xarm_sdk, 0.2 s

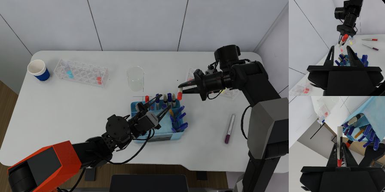R 357 -126 215, 8 83 -56, -67 -37 -65, 13. L 289 -56 249, 67 -74 8, -66 -64 -40, 37. Camera 5 -5 853, 45 1 -89, 1 -100 -1
right.set_servo_cartesian([357.1, -126.2, 214.7, -130.7, 31.6, -29.9])
right.set_gripper_position(113)
left.set_servo_cartesian([289.4, -55.9, 249.1, -78.7, -65.7, -148.2])
left.set_gripper_position(313)

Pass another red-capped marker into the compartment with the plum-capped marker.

right.set_servo_cartesian([360.7, -123.4, 221.7, -128.9, 31.8, -29.5])
right.set_gripper_position(0)
left.set_servo_cartesian([284.3, -61.8, 252.0, -74.5, -63.1, -152.4])
left.set_gripper_position(312)
